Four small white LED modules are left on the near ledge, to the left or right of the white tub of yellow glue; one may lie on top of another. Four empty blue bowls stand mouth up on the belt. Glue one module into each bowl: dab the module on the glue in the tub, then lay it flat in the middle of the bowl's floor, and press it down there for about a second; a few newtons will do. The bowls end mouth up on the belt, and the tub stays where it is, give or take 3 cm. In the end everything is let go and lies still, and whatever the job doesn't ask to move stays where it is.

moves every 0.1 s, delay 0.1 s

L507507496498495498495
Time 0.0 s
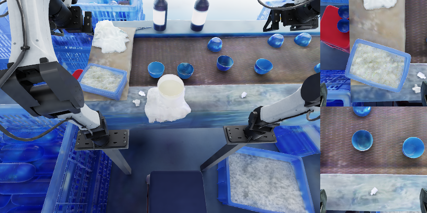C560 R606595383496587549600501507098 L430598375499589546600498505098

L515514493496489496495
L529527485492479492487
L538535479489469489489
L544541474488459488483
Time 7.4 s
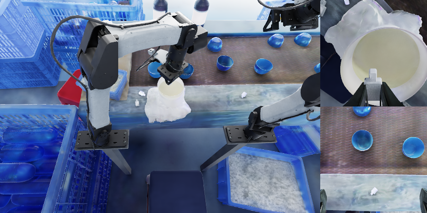C560 R606595383496587549600501507098 L511641356491599506569502572016

L507540506502502498500
L509528508503502496500
L510519509503502496500
L508517507502502497500
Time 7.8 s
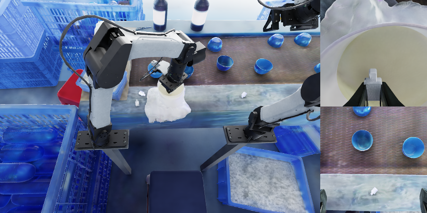C560 R606595383496587549600501507098 L513654356491599506570502571016

L506512506
L504508504
L503508504
L503508504
L503508504
L503508504
L503508503
L503508503
L502508503
L502508503
L502508503
L502508503
L502508503
L502497503
L503486503
L503467504501503500500
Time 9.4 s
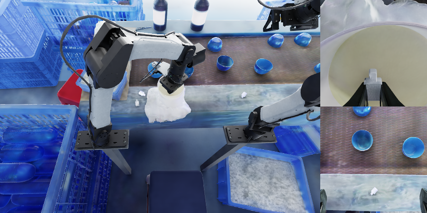C560 R606595383496587549600501507098 L513655356492599506571501571016

L503448504501504500500
L495437512500512501500
L485435519499519503500
L472464537498522505500
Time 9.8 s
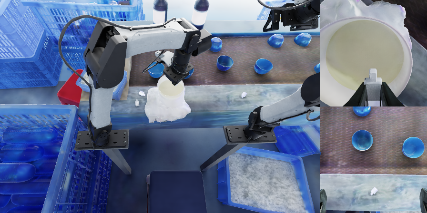C560 R606595383496587549600501507098 L518641360498599510575495566016

L462494555497522506500
L459523564496522508500
L465532568496523506500
L476532569499525501500
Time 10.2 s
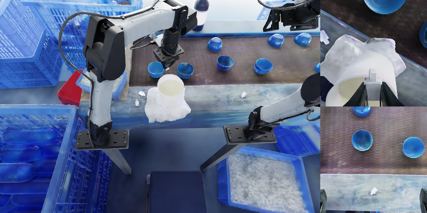C560 R606595383496587549600501507098 L504641380493600506585503552016

L482530571502526498500
L488535559503522497500
L492540548504518497500
L499535530503513497500
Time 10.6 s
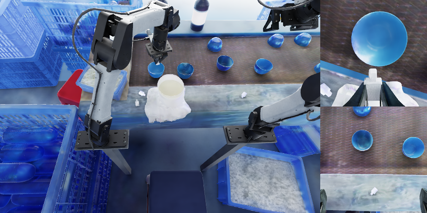C560 R606595383496587549600501507098 L498652397494600507593504538016

L502530518503509497500
L505516511502506497500
L503507509502503497500
L503501508502502498500
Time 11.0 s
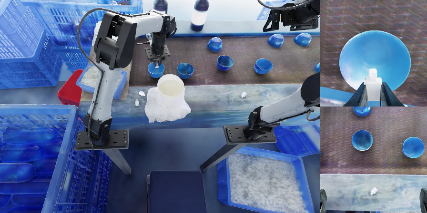C560 R606595383496587549600501507098 L498662401496600508596502529016

L501500506
L500500505
L499500504
L499500503
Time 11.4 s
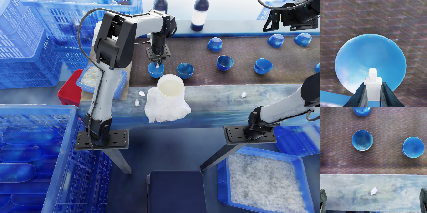C560 R606595383496587549600501507098 L498662402496600509596501528016

L499499503
L500499503
L501499502
L501498502
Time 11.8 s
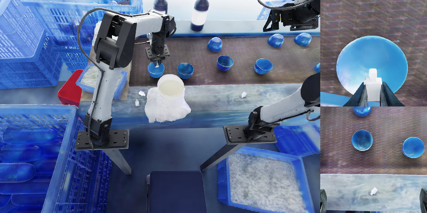C560 R606595383496587549600501507098 L498662402496600509596501528016

L501497502
L501497501
hold
hold
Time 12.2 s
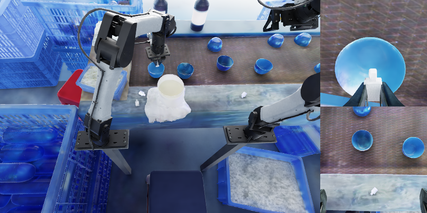C560 R606595383496587549600501507098 L498662403497600509596500528016

hold
L499511499
L498522498
L497537498
L497546497
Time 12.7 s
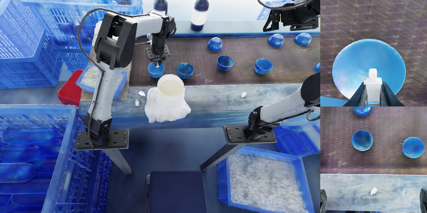C560 R606595383496587549600501507098 L498664403497599510596500528016

L498542500
L500535501
L500525502
L500520501
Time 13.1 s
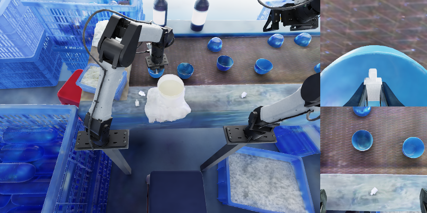C560 R606595383496587549600501507098 L497676402496600508596501528016

L498520498499500500500
L496521494
L496517494
L496516492497500502500
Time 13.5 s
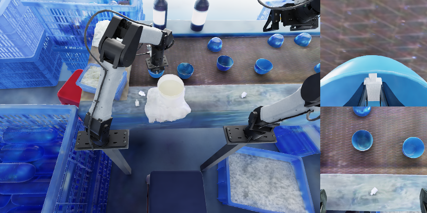C560 R606595383496587549600501507098 L497679403497599510596500528016

L496515492497500502500
L495515492497500502500
L495515492497500502500
L496515492497500502500
L496515492497500502500
L496515492497500502500
L496515492497500502500
L496515492497500502500
L496515492497500502500
L496515492497500502500
L496515492497500502500
L497507495498500501500
L498499497499500501500
L499499497499500501514
L499500497499500500507
L499500498
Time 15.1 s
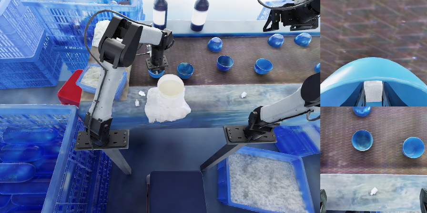C560 R606595383496587549600501507098 L497679403497599510596500528026

L499500498
L499500498
L499500498
L499500498
L499489498
L499477499
L499459499
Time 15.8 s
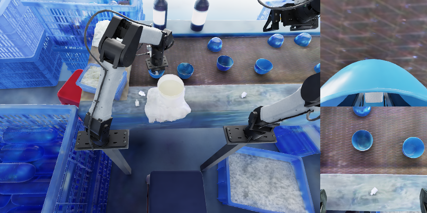C560 R606595383496587549600501507098 L497679402497600508596501528023

L500441502
L498429496504488500500
L494425487505477502500
L481443460505468503508
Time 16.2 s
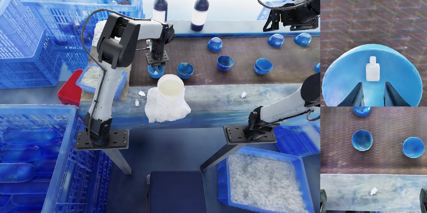C560 R606595383496587549600501507098 L497666401496600508594501535023

L471464439505463505508
L466483422505461506511
L468491425508460505507
L475500442511462503508
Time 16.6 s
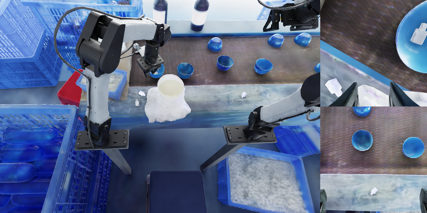C560 R606595383496587549600501507098 L486660377487599504576507564036

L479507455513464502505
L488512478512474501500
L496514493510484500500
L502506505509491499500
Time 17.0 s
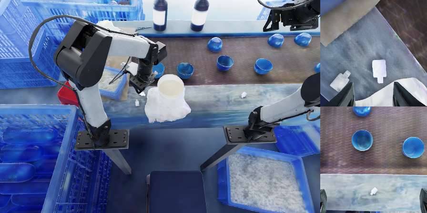C560 R606595383496587549600501507098 L479665363482598505556506582041

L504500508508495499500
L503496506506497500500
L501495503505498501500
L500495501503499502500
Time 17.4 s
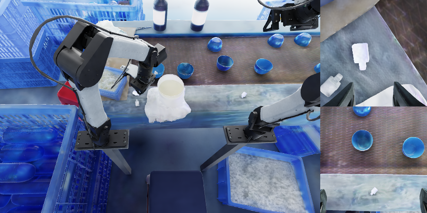C560 R606595383496587549600501507098 L480667365484598508553501585041

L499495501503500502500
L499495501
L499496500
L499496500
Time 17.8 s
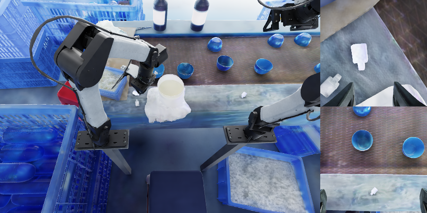C560 R606595383496587549600501507098 L480666365483598510553501585041

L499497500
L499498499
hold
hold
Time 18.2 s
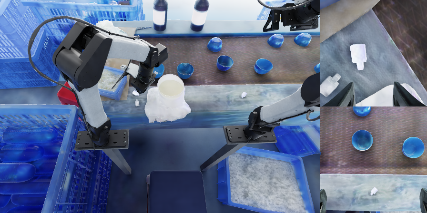C560 R606595383496587549600501507098 L480665365483598512553499585041

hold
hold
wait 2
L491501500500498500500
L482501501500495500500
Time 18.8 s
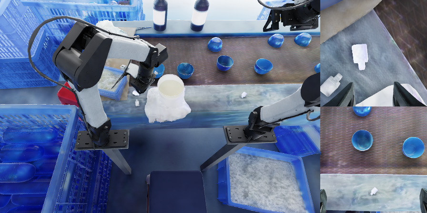C560 R606595383496587549600501507098 L480665365482598511553500585041

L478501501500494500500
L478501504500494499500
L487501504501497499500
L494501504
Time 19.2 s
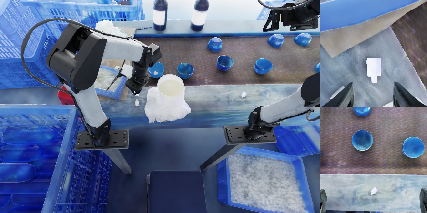C560 R606595383496587549600501507098 L474666364481598509547501588041

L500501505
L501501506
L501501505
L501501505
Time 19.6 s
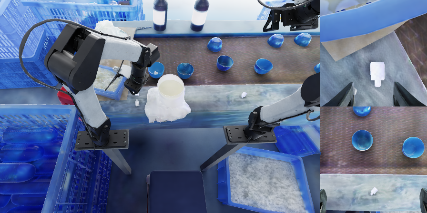C560 R606595383496587549600501507098 L473666364481598509547501588041

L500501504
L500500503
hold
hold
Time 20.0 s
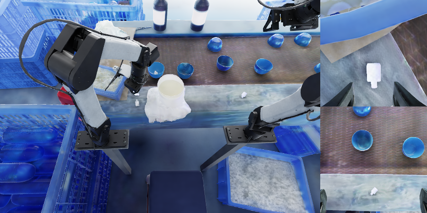C560 R606595383496587549600501507098 L473666365482598510548500588041

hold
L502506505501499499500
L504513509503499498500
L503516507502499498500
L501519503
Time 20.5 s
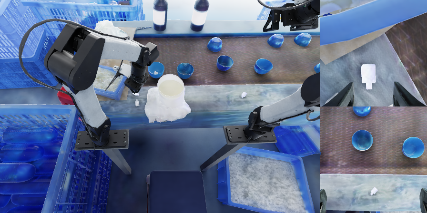C560 R606595383496587549600501507098 L473667367484598513547496588041

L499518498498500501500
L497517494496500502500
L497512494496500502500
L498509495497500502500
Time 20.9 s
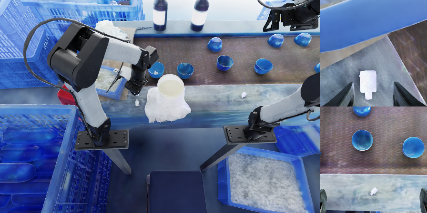C560 R606595383496587549600501507098 L473671366483598512547497588041

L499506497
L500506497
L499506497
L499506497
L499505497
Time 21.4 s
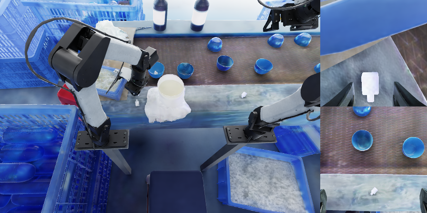C560 R606595383496587549600501507098 L473672366483598511547498588041

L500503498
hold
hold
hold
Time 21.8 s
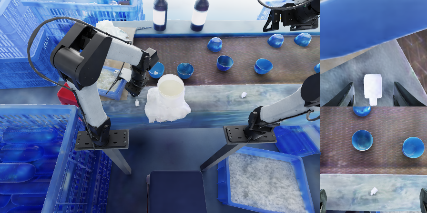C560 R606595383496587549600501507098 L472673365482598510547500588041

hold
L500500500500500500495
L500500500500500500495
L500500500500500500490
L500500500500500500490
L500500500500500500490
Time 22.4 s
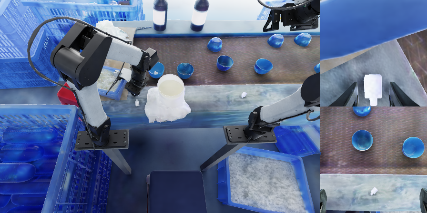C560 R606595383496587549600501507098 L472673365482598510547500588029

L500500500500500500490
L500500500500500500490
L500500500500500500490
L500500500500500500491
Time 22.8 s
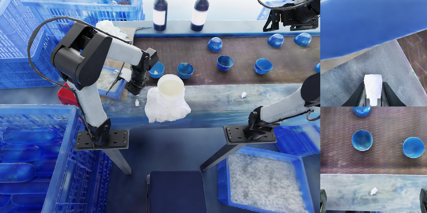C560 R606595383496587549600501507098 L472673365482598510547500588017

L500500500500500500492
L500500500500500500495
L500500500500500500495
L500489500500502500505
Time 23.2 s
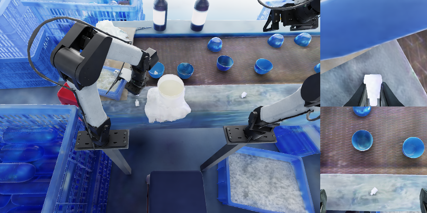C560 R606595383496587549600501507098 L472673365482598510547500588016

L500479500500504500500
L501456500500508499500
L502435502501511498500
L508418502501515498500
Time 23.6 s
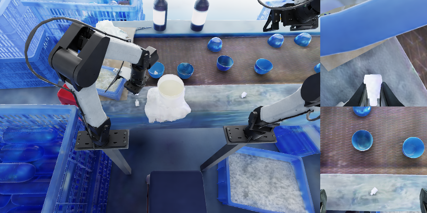C560 R606595383496587549600501507098 L473665366482598511551499586016

L511414495499517500500
L523423486496520502500
L534432478494523503500
L550451474494523504500
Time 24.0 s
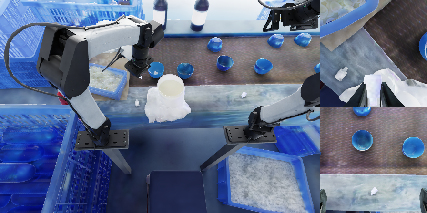C560 R606595383496587549600501507098 L482639368488598519566494575016

L559470474494521504500
L565495474494519505500
L566508477496516504500
L549529484498510502500
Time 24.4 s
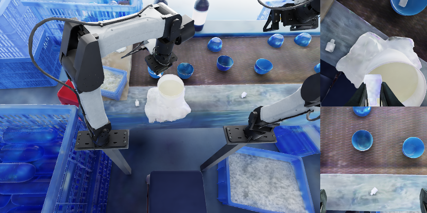C560 R606595383496587549600501507098 L505634361489598517583500556016

L533545491500504500500
L515548497
L510544503501498497500
L511530505502499496500
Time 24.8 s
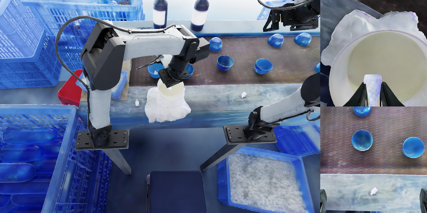C560 R606595383496587549600501507098 L511648357485598515585505552016

L511520506503499495500
L510514505503499495500
L507513503502499496500
L505508502
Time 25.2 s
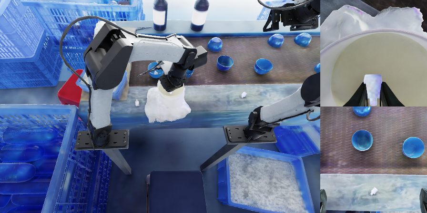C560 R606595383496587549600501507098 L512655358487598516585502553016

L504507501
L504507501
L504507501
L504507501
L504507501
L504507501
L504507501
L504507501
L504507501
L504507501
L504507501
L504507501
L504496501
L504485501
L505465502500502498500
L505445502500504498500
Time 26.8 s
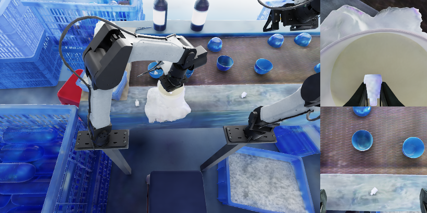C560 R606595383496587549600501507098 L512654358488598517585501553016

L511442517500514499500
L513448530498523501500
L519471549497525503500
L522493562496524505500
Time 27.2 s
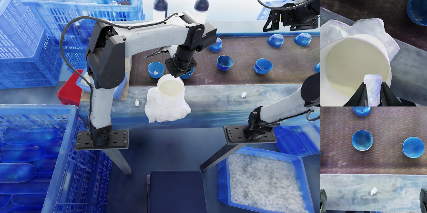C560 R606595383496587549600501507098 L520636367496597522590494542016

L525511566497524505500
L528516565498526502500
L528525559502527499500
L527533556505527497500
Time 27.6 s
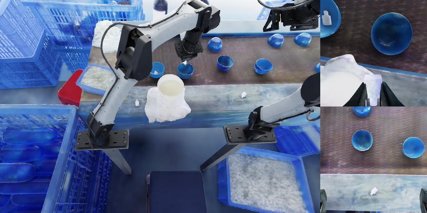C560 R606595383496587549600501507098 L530640391498597523597497523016

L520545539502520499500
L521551532501513498500
L517542520500508498500
L513530513499505498500
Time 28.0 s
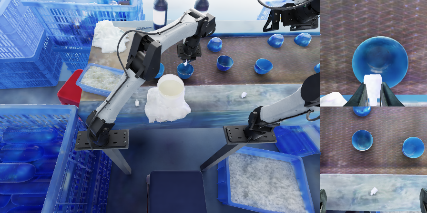C560 R606595383496587549600501507098 L534657402498598522600501507016

L510511509501503497500
L508499509502502496500
L506494507502501496500
L505494506501501496500
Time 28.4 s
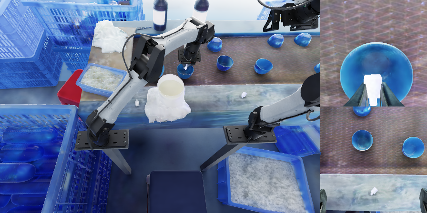C560 R606595383496587549600501507098 L535663403497598521600502504016

L505494506501501496500
L505495506501501496500
L504497505501501497500
L502499503
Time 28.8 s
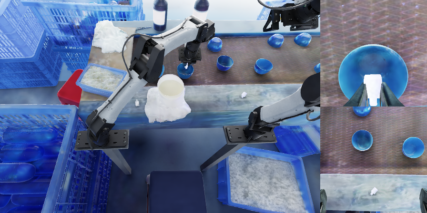C560 R606595383496587549600501507098 L536662404500598522600499503016

L502500502
hold
hold
hold
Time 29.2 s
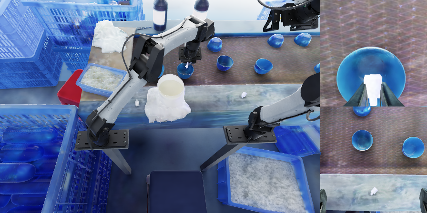C560 R606595383496587549600501507098 L536662404501598522600498503016

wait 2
L499511499499500502500
L498522499498500503500
L498537499497500503500
L497547498498500503500
L497545498
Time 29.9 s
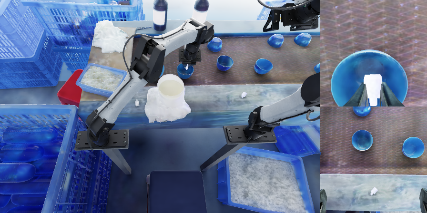C560 R606595383496587549600501507098 L537667404500598521600499503016

L499535500
L502521503
L501517502501500499500
L498516499
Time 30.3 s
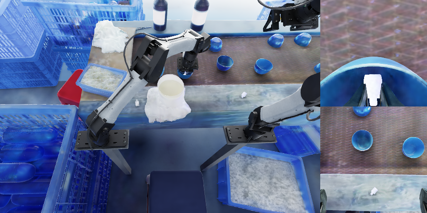C560 R606595383496587549600501507098 L536679404498598519600501503016

L496517497499500502500
L496517496
L495516496
L495516496
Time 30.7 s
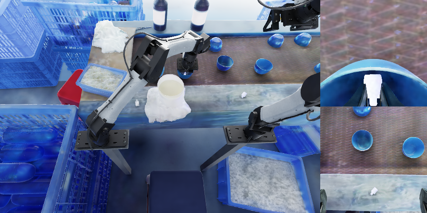C560 R606595383496587549600501507098 L536679404499598520600501503016

L495516496
L495516496
L495516496
L495516496
L495516496
L495516496
L495516496
L495516496
L495516496
L495516496
R500508497497504502494 L498508498499500501500
R501516493494507504494 L500499501500500500500
R502532487487515507484 L500499500500500500514
R502543481483521509487 L499500500500500500507
R503552476479528509479 L499489500
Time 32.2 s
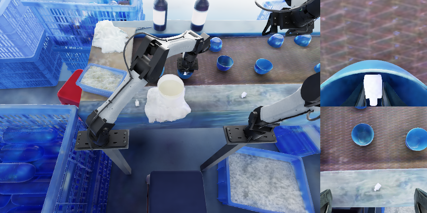C560 R605602382495590542600506500083 L536679404499598520600500503023

R504558473476533509485 L499478500
R504559473476536507477 L499459499501499499500
R503560475475538505485 L497448497501499499500
R504563479477536502481 L488437494503495499500
